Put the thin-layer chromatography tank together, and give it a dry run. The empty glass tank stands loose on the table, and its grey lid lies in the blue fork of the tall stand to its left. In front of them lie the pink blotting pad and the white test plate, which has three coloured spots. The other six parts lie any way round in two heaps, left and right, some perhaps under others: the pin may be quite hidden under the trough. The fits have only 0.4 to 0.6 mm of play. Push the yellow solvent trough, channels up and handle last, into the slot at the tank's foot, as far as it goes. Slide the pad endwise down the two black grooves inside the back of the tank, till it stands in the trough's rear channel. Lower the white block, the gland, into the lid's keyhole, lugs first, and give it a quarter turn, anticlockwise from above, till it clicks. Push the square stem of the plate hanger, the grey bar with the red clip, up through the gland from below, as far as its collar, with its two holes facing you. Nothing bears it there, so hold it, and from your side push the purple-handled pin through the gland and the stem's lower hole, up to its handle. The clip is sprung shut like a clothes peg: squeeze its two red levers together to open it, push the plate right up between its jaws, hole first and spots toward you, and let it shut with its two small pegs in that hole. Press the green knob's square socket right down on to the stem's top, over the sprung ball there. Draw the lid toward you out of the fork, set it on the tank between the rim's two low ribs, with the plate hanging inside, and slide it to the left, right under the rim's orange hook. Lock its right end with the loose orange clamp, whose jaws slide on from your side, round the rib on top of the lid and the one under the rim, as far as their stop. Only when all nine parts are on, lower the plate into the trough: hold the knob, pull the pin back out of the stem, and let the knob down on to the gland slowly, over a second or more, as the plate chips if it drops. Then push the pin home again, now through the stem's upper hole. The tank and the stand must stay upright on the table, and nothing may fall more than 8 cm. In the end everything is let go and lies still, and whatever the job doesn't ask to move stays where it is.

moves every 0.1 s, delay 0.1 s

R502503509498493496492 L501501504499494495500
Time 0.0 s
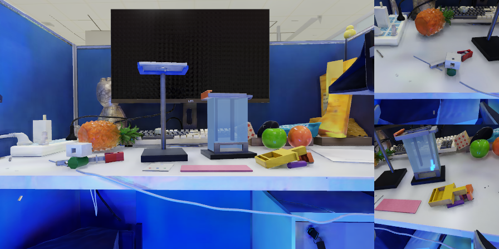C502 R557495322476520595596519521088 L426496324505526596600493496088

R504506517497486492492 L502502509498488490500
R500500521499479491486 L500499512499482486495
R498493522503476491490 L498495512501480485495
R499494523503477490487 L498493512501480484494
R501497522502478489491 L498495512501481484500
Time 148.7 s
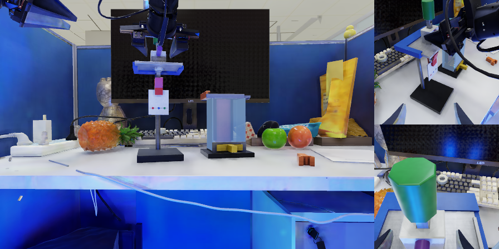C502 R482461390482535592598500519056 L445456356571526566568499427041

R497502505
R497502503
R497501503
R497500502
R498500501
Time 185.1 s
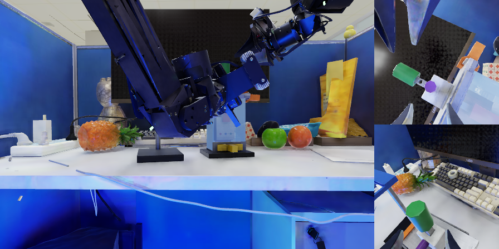C502 R535461400426531560567522571036 L524480387542468585550586508029

R494501498505492486500
R495499497504494489500
R496500497504494488500
R496500498504493486500
R497501498503494489500
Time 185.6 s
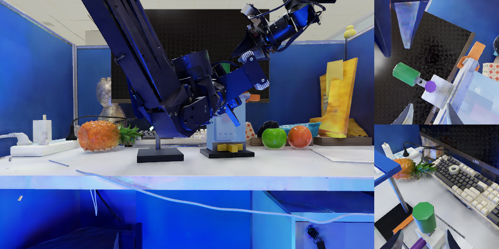C502 R533460400427539556562505578036 L524480387542468585550586508029

R498503497500497495500
R500504498
R501502499
hold
hold
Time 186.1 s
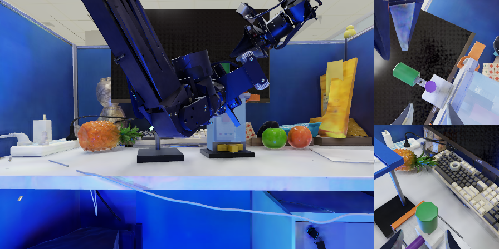C502 R532460399427543554559499581036 L524480387542468585550586508029

R495504503 L504497505
R490506507 L506496509
R489507509 L507497511
R491504508 L506501510
R496500506 L504503506
R497499505502500501500 L504503505
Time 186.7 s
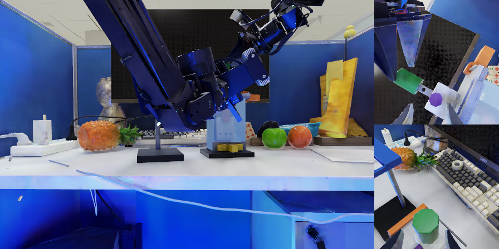C502 R528463402427544553559500581036 L526477391541468585550586509029

R495500505 L504502505
R493501506 L505501506
R493503505 L505501506
R497501504 L504502504
R498499504 L504503503
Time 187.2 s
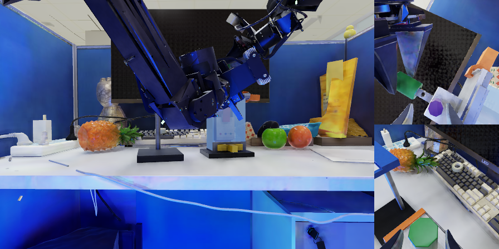C502 R526464403427543553558499581037 L527477393540468586550586509029

R498498504 L504502503
R499499503 L503502502
R499498501 L503503501
R500498501500501500477 L503503501500500500478
R500498501500501500477 L502503501500500500478
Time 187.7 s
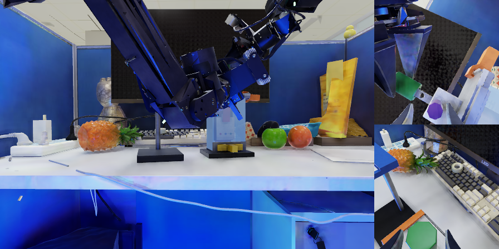C502 R526465404427543553558499581032 L527476394540468586550586509023

R500498501500501500487 L501502501499500500490
R500498501500500501490 L501501500500500500494
R500498501501500501490 L501501500500500500494
R499498500501500500490 L501500500500500500494
L501501500
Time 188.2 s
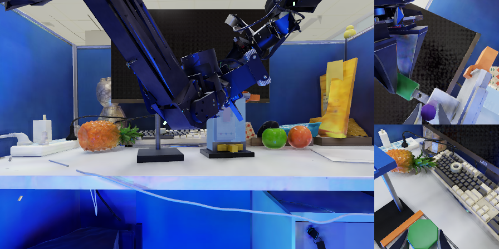C502 R526465405427543554559499581024 L527477394540468586550586509013

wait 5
L500500498
L501500497
L501501494
L501501491
L502500490
L503500489
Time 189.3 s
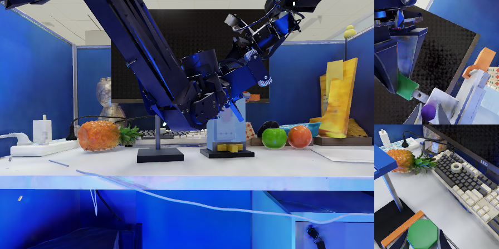C502 R525465404427543554559499581024 L527477393540467586550586509012

L503500491
L502499492
L502499491
L502499492
L501499495
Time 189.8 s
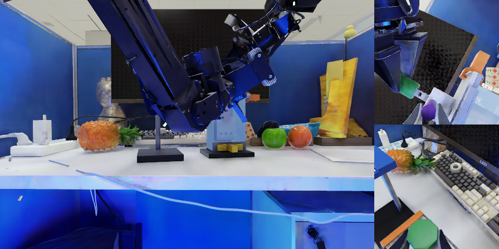C502 R526464405428543554559499580024 L528478389540468586550586509012

L501499497
L501499498
L501499498
L501498498
L500498498
L501499499
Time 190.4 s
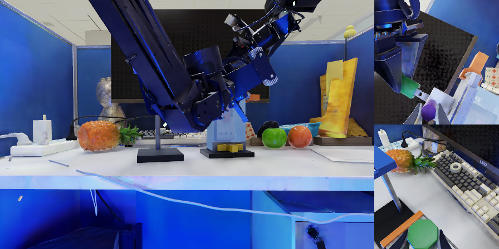C502 R526464405428543554559499580024 L528478388540468586550586509012

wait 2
R500501500
R500503500
R500504500
R500505500
R500506500
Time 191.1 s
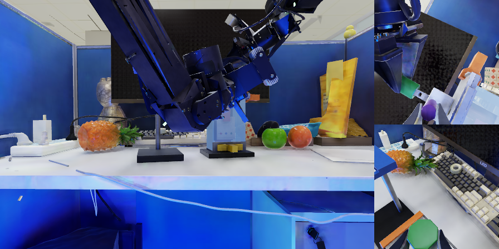C502 R526464405427542554559499581024 L529478388540468586550586509012

R500507500
R500509500
R500510500
R500510500
R500511500
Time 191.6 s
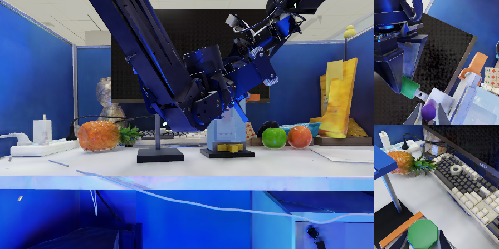C502 R526465405427541554559498581024 L529478388540468586550586509012

R500512500
R500513500
R500512500
R500512501
R500512501
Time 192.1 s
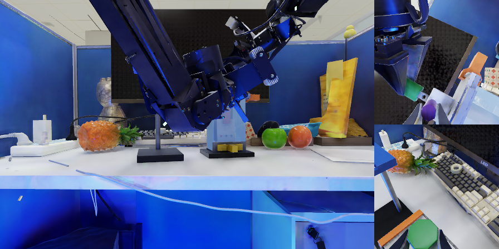C502 R526466404427541554559498581024 L529478388540468586550586509012

R500512500
R500513500
R500513501
R500510501
R500509501
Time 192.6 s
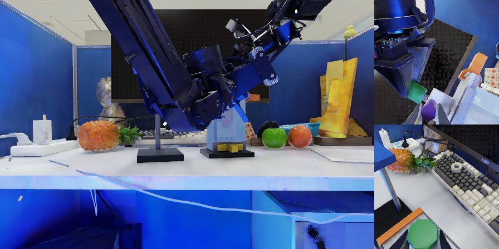C502 R526468404426541554558498581024 L529478388540468586550586509012

R500509501
R500509501
R500509501
R500508501
R500507501
R500506500
R500505500
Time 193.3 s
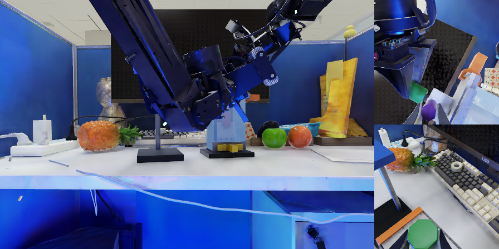C502 R526469404427542554559499581024 L529478388540468586550586509012

R500503500
hold
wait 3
L499500503
L499499506
L499500508
